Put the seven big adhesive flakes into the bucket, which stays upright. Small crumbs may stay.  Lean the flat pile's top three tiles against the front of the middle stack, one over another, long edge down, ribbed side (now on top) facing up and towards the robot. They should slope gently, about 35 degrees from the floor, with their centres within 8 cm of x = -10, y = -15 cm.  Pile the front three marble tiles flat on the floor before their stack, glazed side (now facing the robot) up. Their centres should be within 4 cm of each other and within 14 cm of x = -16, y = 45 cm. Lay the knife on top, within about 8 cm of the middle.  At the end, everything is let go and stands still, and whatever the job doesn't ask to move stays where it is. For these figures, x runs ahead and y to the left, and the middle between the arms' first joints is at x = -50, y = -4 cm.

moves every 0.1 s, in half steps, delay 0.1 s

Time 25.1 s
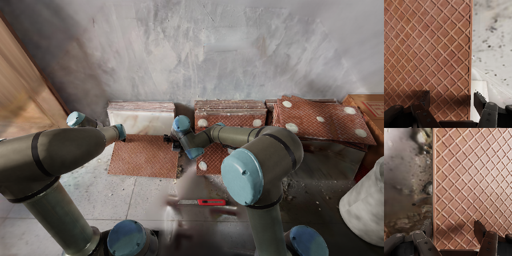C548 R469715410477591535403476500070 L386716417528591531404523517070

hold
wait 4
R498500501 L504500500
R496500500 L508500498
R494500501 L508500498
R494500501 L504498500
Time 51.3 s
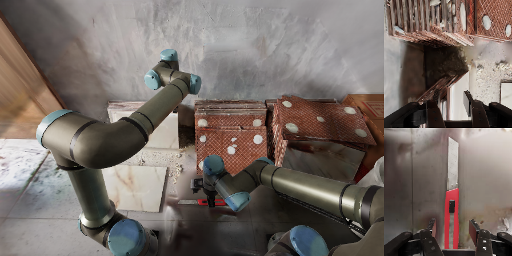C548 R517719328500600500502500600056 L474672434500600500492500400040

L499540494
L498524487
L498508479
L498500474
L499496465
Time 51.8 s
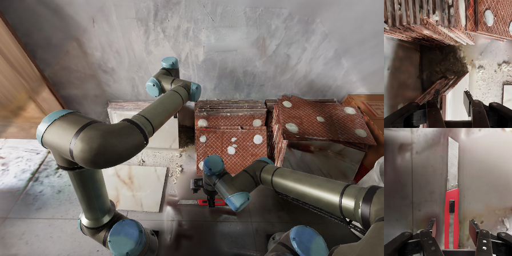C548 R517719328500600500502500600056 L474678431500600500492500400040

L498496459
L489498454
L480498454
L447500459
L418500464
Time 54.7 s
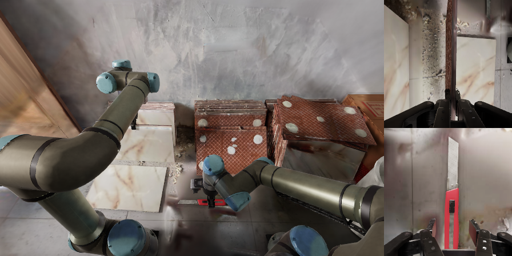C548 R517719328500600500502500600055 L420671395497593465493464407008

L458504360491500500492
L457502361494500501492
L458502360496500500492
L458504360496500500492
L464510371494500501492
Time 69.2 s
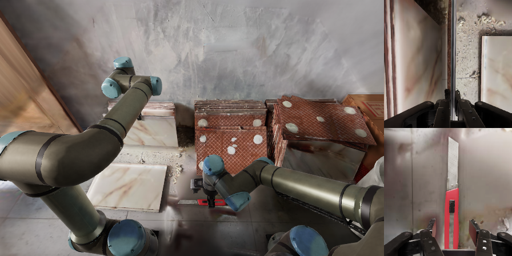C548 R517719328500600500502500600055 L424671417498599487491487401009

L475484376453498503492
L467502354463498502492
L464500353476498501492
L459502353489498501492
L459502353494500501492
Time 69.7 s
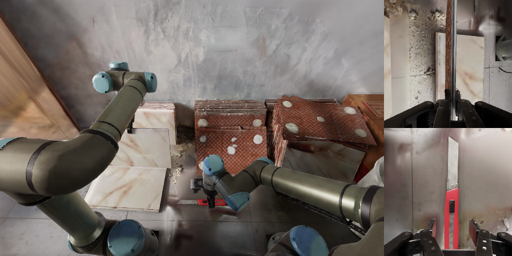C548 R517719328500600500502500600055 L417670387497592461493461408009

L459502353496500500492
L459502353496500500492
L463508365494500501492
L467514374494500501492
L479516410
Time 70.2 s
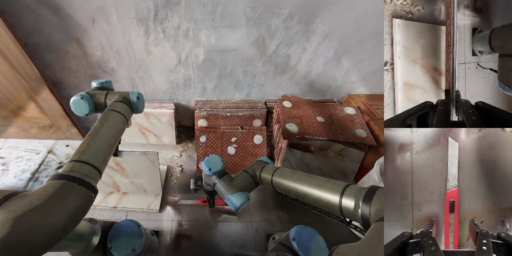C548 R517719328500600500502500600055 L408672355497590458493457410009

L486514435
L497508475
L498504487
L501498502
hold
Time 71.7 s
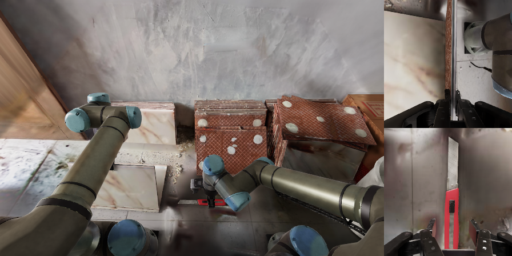C548 R517719328500600500502500600055 L407677347496590457493456410021

L504530549490500498528
L507554583485498501515
L509568596483498502500
L506592599483500502500
L506604595487500500500
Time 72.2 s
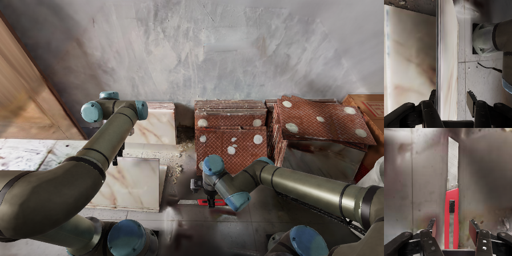C548 R517719328500600500502500600055 L408689364496585447494447415050

L505616580491500500500
L506620568
L504612545
L503604534
L502586517
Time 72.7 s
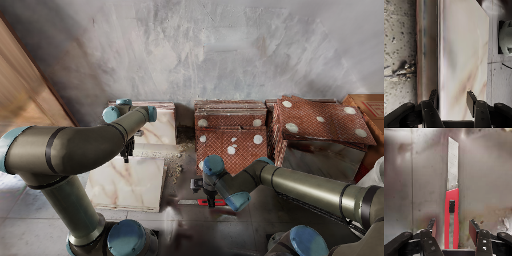C548 R517719328500600500502500600055 L409714378496583444494444417050

L502574513
L501544506
L501522506
L502506508
L502504513
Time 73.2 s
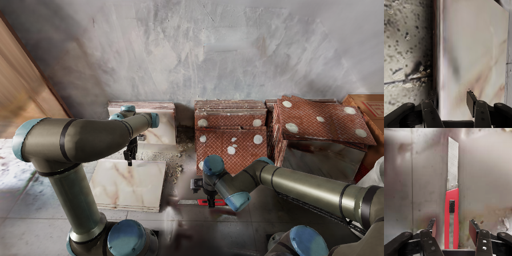C548 R517719328500600500502500600055 L409723381496583444494444417050

L502500517
L502498521
L502486526
L501478529
L501482520
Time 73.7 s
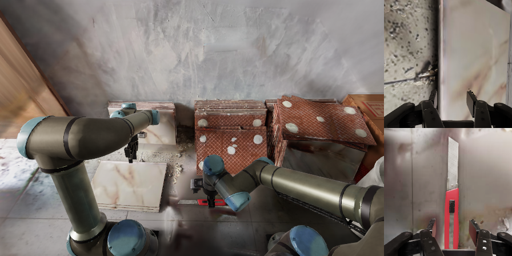C548 R517719328500600500502500600055 L409721386496583444494444417050

L501494506
hold
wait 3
R500514500 L496484502
R500528500 L494468505
R500550500500502500500 L472426507504498500500
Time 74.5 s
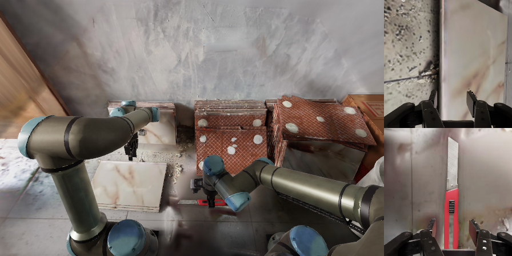C548 R517721328500600500502500600055 L409718387496583444494444418050

R500560500 L451400504507494501500
R500554500 L405394493512486501500
R500538500 L376412483516482501500
R500518500500502500460 L353430472521476501500
R500508500500502500460 L352434470521476503500
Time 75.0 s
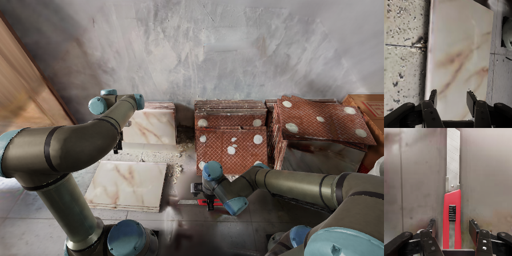C548 R516731328500600500503500600055 L388698385501588452503452412050

R502500499500500500460 L349440469521474503500
R502500499500500500460 L347438470521476503500
R502500499499500498470 L356442470521476503500
R499500498500500500471 L366444472519478502500
R500500500500500500471 L404460480514484502500
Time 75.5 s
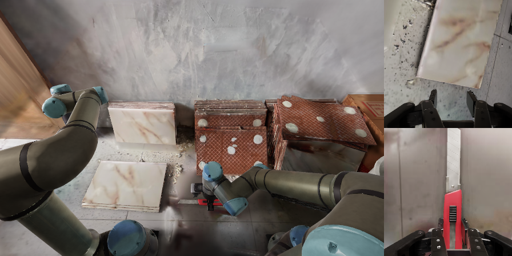C548 R517731328500600500504500600029 L356685378507594468522467408050

L434474488509490500500
L472492493
L486496498
hold
hold
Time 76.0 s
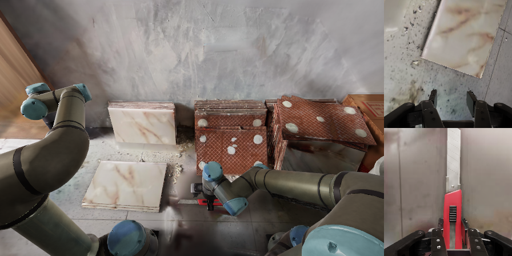C548 R517731328500600500504500600029 L347681376508596472526471408050

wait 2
R494486501
R486470503
R461434510
R442410517
R400410529
R377426535
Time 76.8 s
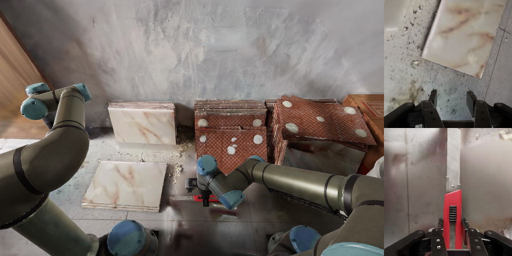C548 R507717331500600500504500600029 L347681376508596472526470408050

R353458541
R348476541
R342492541
R342492541
R344492540
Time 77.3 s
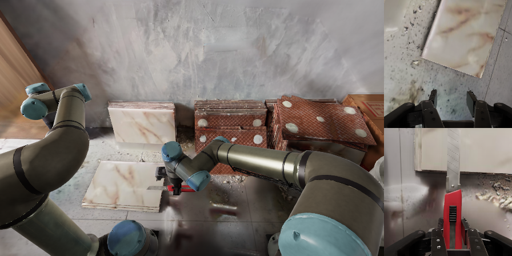C548 R473711340500600500504500600029 L347681376508596472526470408050

R344492540
R344492540
R342492541
R362510536
R378528533
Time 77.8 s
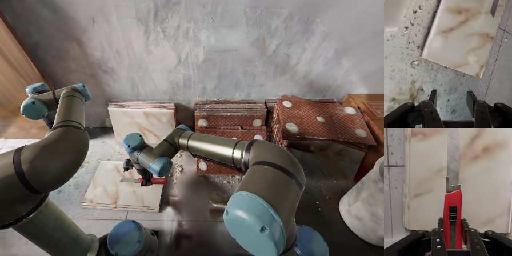C548 R438709349500600500504500600029 L347681376508596472526470408050

R407556523
R418568520
R444570514
R454558511
R476540505
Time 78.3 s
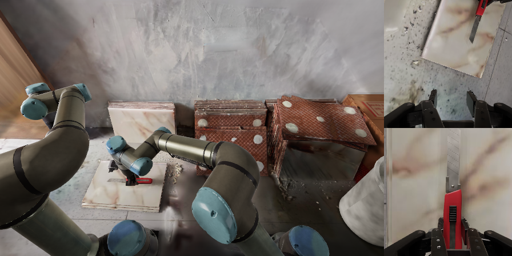C548 R422722354500600500504500600029 L347681376508596472526470408050

R487530502
R498514501500498500521
R499510498500498500521
R499504498500500500521
R497502499500500500515
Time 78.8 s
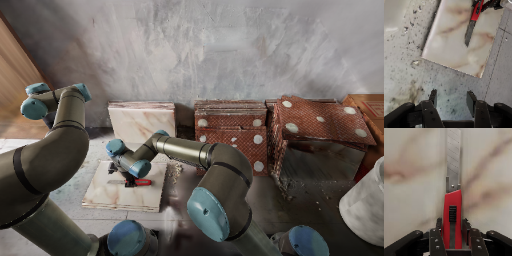C548 R420726354500600500504500600046 L347681376508596472526470408050

hold
hold
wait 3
R500482500
R500464500
R518430500500500500474
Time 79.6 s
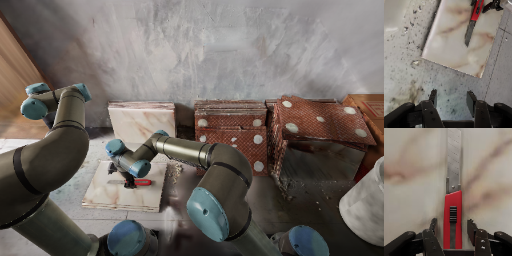C548 R420724354500600500503500600050 L347681376508596472526470408050

R533406504500498500474
R588422506500496500474
R628458507500494500489
R665486506500494500500
R668490507500492500500
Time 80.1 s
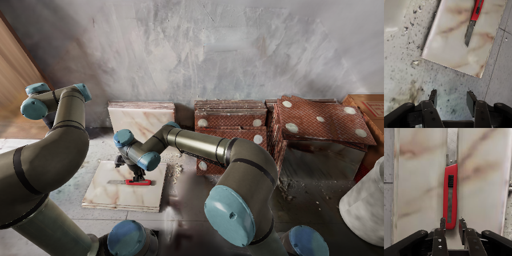C548 R440711355500600500500500600023 L347681376508596472526470408050

R673492507500492500500
R671492508500492500500
R671492508500492500500
R671494508500492500500
R673496507503492501500
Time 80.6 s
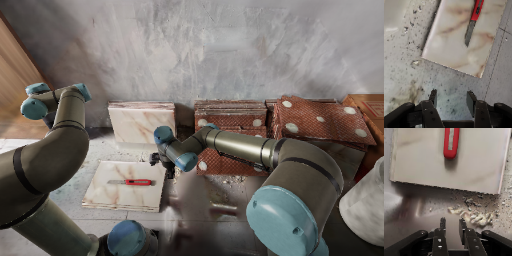C548 R479710356500600499494501600023 L347681376508596472526470408050

R673498507503492501500
R656520506500492500500
R639538506500494500500
R608566503
R592576502
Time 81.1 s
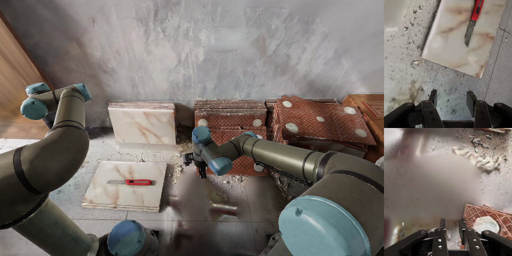C548 R513716358500600500489500599023 L347681376508596472526470408050

R563570501
R545554500
R520528499
R509512500
hold
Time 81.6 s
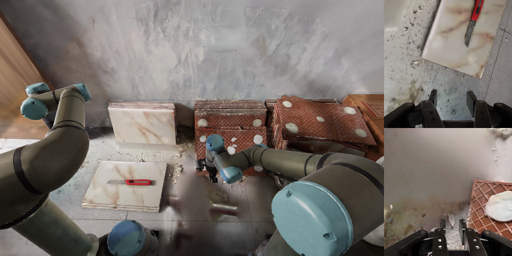C548 R521726358500600500489500599023 L347681376508596472526470408050

hold
R502514499
R502528499
R502532499
R502526499
R502516499
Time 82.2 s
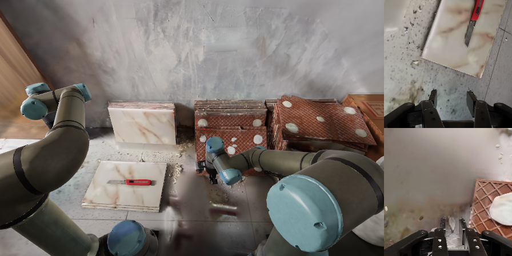C548 R521731358500600500489500599023 L347681376508596472526470408050

R502510499
R502504499
hold
hold
hold
R502500499499500498476
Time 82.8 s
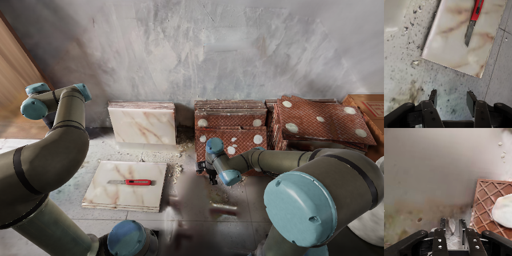C548 R522732358500600500489500599023 L347681376508596472526470408050

R502500499500500500476
R500500500500500500476
R500500500500500500491
R500500500500500500491
R500500500500500500491
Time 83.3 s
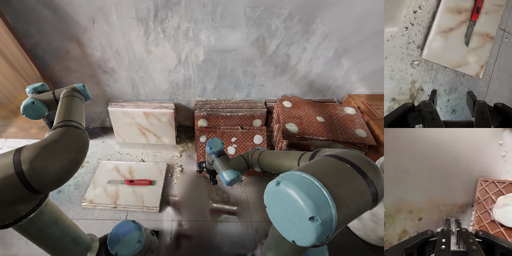C548 R522732358500600500489500599009 L347681376508596472526470408050

R498492501
R499486498
R500464500
R498446501
R499456503
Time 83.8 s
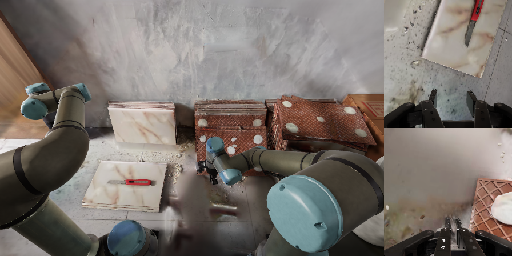C548 R522727358500600500489500599009 L347681376508596472526470408050

R498480501
hold
hold
R511486499500496500491
R519472498501492502491
R554438492502484504491
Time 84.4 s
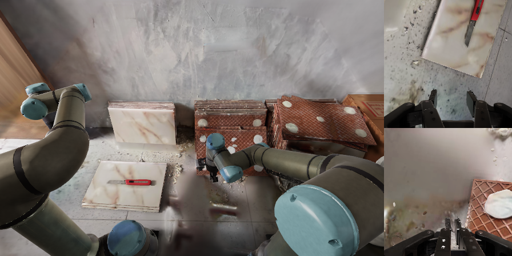C548 R523723358500600500487500599009 L347681376508596472526470408050

R578418486502476504491
R615406480504468505491
R629412477504464505491
R643418475505462506491
R643420475505460506491
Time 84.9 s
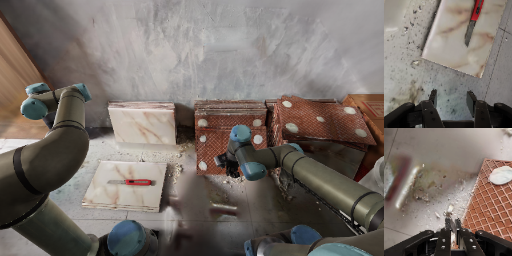C548 R548704354496600502463496593009 L347681376508596472526470408050

R645424474505460506491
R643424475505460506491
R643424475504460507491
R644420476505460506491
R644420476505460506491
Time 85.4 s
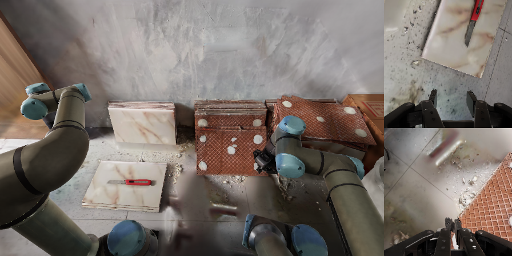C548 R581686348489599503436490577009 L347681376508596472526470408050

R644420476505462506491
R643422475505462506491
R645422474505462506491
R645422474505460506491
R646422476505460506491
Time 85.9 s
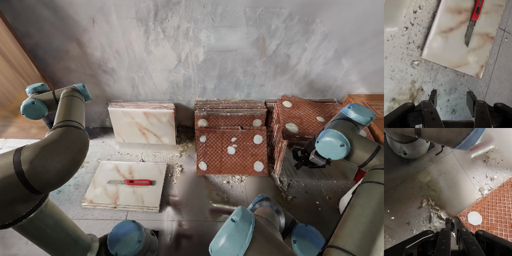C548 R614668342483598504417484553009 L347681376508596472526470408050

R645424474505460506491
R645424474505460506491
R645428469504458507491
R648432466505456506491
R651444458506454508491
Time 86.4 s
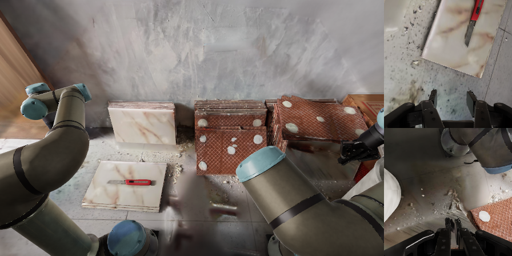C548 R647652336477597501405477523009 L347681376508596472526470408050

R653454452506450508491
R654466445506448508491
R653470443506446508491
R643498446506450508491
R635524452504452509491
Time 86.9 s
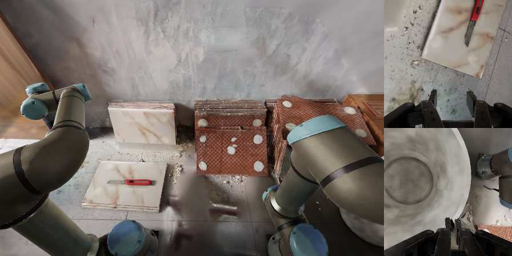C548 R681644324472596495406471482009 L347681376508596472526470408050

R597584471503468505491
R567622487502480504491
R530658501501494502491
R521662506
R509666509
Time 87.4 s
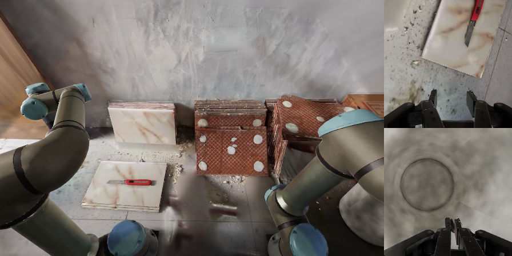C548 R696671321470595492411469467009 L347681376508596472526470408050

R508666512
R493656508
R479646503
R464626500
R459614498
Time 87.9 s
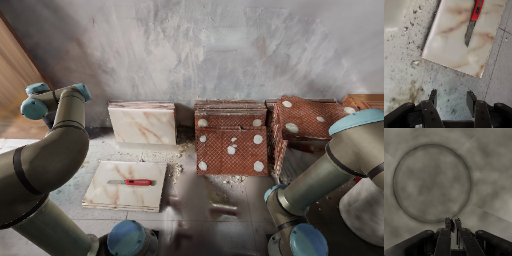C548 R694705322470595492411469467009 L347681376508596472526470408050

R468586498
R481566498
R496544500
R496540500
R498524501500500500515
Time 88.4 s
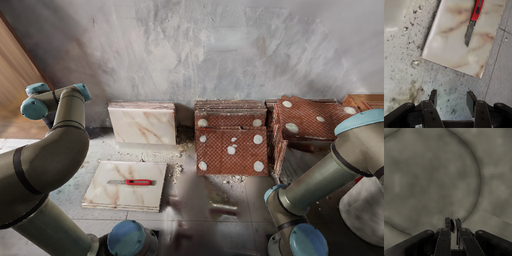C548 R690720322470595492411469467009 L347681376508596472526470408050

R497512499500500500515
R500500500500500500515
R498500501500500500507
hold
hold
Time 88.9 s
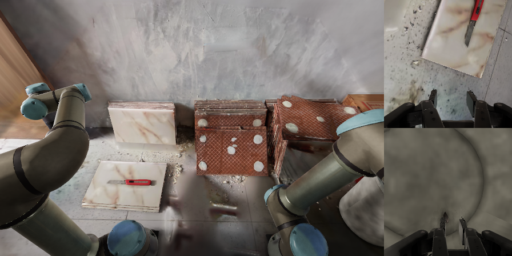C548 R690721322470595492411469467024 L347681376508596472526470408050

R500482500
R503464501
R519420502
R536390505
R544354503
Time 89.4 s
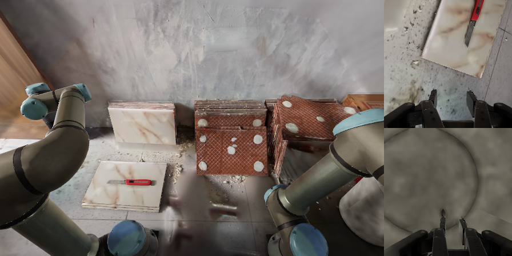C548 R692710322470595492411469467024 L347681376508596472526470408050

R539342499
R519332493
R502332490
R489332487
R489332487
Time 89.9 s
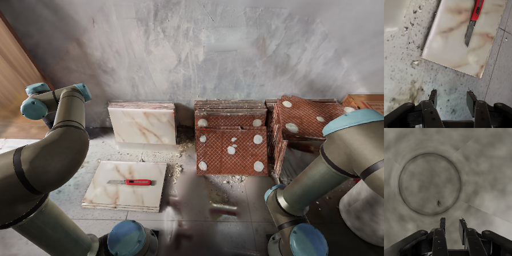C548 R696673321469595492411469467024 L347681376508596472526470408050

R474340493499504498500
R458348500499510498500
R416398519496530495500
R383440535495544494500
R353494550494556492500
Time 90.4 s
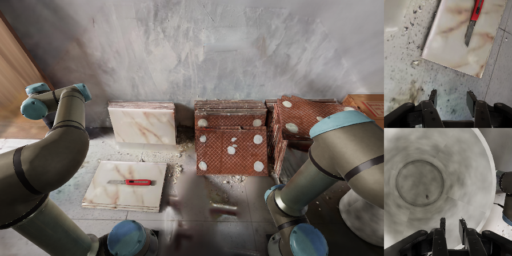C548 R682645323471595495406470482024 L347681376508596472526470408050

R348512554494558492500
R344536554491558491500
R346544549491558491500
R349562542492554493500
R353572536494554492500
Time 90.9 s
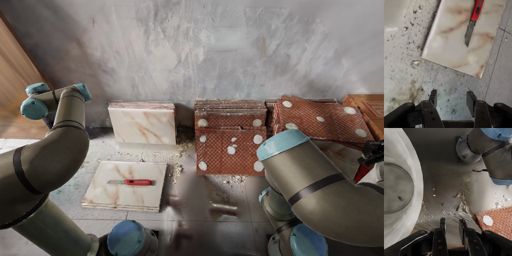C548 R648652335477597501407477527024 L347681376508596472526470408050

R357584532495550494500
R360588528494548492500
R364592526495546494500
R363592525494548492500
R363594525495548494500
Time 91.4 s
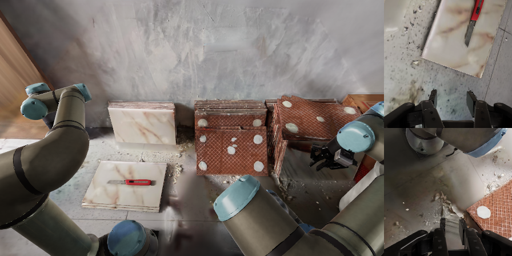C548 R616672341483598505423484562024 L347681376508596472526470408050

R361592525495548494500
R363592525495546494500
R360592524495548494500
R362594523492548493500
R362594523493548495500
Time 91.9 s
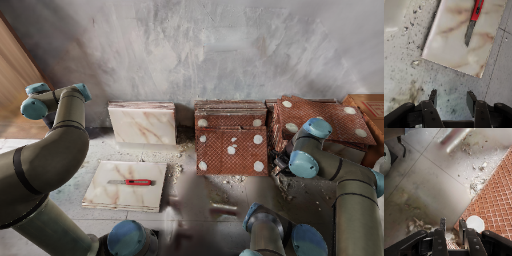C548 R584693347491599505451491587024 L347681376508596472526470408050

R363594525492546493500
R363594525493546495500
R365598524492546493500
R368598522495546494500
R388598517495540494500
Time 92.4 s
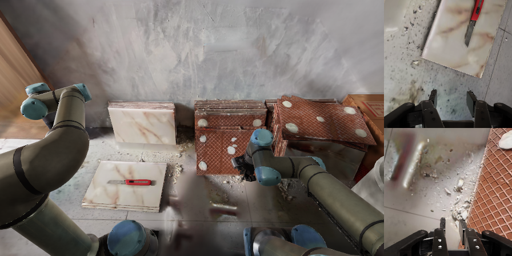C548 R553715353497600502485498599024 L347681376508596472526470408050

R406596517496536495500
R439576512496524495500
R460556509498516496500
R485528505499506498500
R495520503
